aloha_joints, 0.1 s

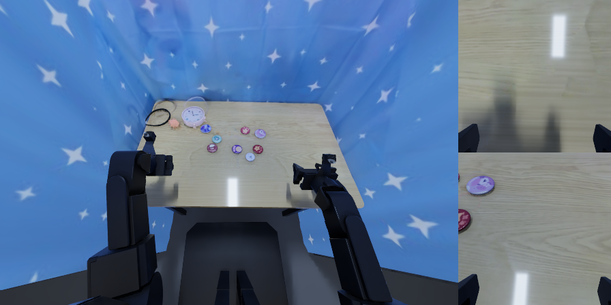R joints 22 8 -7 -111 -10 4 30, 442 -266 119, 86 0 -50, 0 -100 -1, 82. L joints -4 -4 13 112 9 -10 -89, 442 273 120, 34 0 -94, 1 -100 0, 80. Torso joints 32. Base. Camera 218 27 612, 50 -1 -87, -1 -100 1
[-0.064, -0.076, 0.224, 1.954, 0.156, -0.172, -1.560, 0.80, 0.381, 0.140, -0.122, -1.942, -0.180, 0.062, 0.530, 0.82, 0.032, 0.000, 0.000, 0.000]

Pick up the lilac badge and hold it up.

[-0.065, -0.076, 0.224, 1.954, 0.156, -0.172, -1.560, 0.80, 0.381, 0.140, -0.122, -1.942, -0.181, 0.062, 0.530, 0.82, 0.032, 0.010, 0.000, 0.000]
